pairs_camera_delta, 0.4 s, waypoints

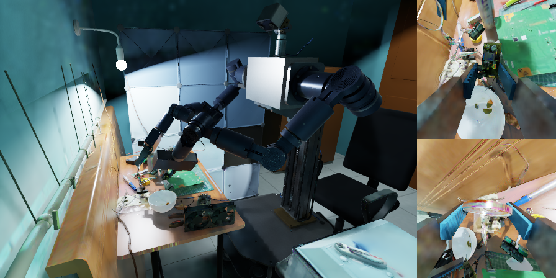R -314 110 1035, -47 83 -30, -21 22 95, 58. L -182 154 995, -42 56 71, 89 10 44, 31. Camera 599, 0 -94 -34

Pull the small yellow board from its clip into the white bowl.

R: position x=+0 y=+0 z=+0 rotation rx=-0.1 ry=+0.1 rz=-0.1 grip=-41 | L: position x=+5 y=+47 z=-78 rotation rx=-6.4 ry=-5.4 rz=-10.0 grip=-31
